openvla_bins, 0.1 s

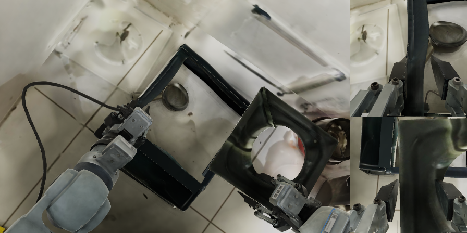R 150 141 683, -57 -25 79, 56 -82 14, 45. L -76 -28 764, 27 -55 79, 73 65 21, 28. Camera 869, 11 -9 -99

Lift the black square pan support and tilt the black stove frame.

128 128 128 128 128 128 0 135 131 122 132 120 128 0
